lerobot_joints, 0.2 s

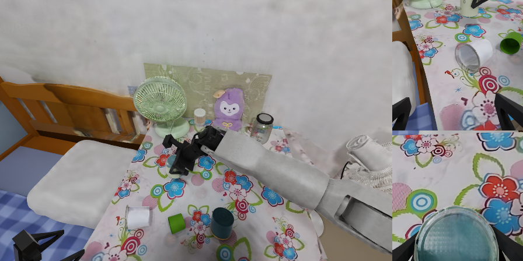R joints -55 -22 70 80 -29 -42 38, 624 142 93, 11 64 -76, 98 -18 0, 66. L joints -47 25 35 -127 23 19 45, 337 388 124, 76 -49 -42, -54 -84 0, 89. Torso joints -380. Base. Camera 158 60 683, 75 0 -66, 0 -100 1
{"right_j1.pos": -54.7, "right_j2.pos": -22.1, "right_j3.pos": 70.3, "right_j4.pos": 80.4, "right_j5.pos": -29.0, "right_j6.pos": -42.0, "right_j7.pos": 37.7, "right_grip.pos": 74, "left_j1.pos": -47.1, "left_j2.pos": 24.9, "left_j3.pos": 34.8, "left_j4.pos": -126.7, "left_j5.pos": 23.2, "left_j6.pos": 19.4, "left_j7.pos": 45.0, "left_grip.pos": 99, "t1.pos": -380.0, "forward.pos": 0.0, "left.pos": 0.0, "turn_left.pos": 0.0}

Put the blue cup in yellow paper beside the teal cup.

{"right_j1.pos": -53.4, "right_j2.pos": -27.0, "right_j3.pos": 69.3, "right_j4.pos": 84.4, "right_j5.pos": -29.8, "right_j6.pos": -42.3, "right_j7.pos": 37.7, "right_grip.pos": 72, "left_j1.pos": -47.1, "left_j2.pos": 24.9, "left_j3.pos": 34.8, "left_j4.pos": -126.7, "left_j5.pos": 23.2, "left_j6.pos": 19.4, "left_j7.pos": 45.0, "left_grip.pos": 100, "t1.pos": -380.0, "forward.pos": 0.0, "left.pos": 0.0, "turn_left.pos": 0.1}
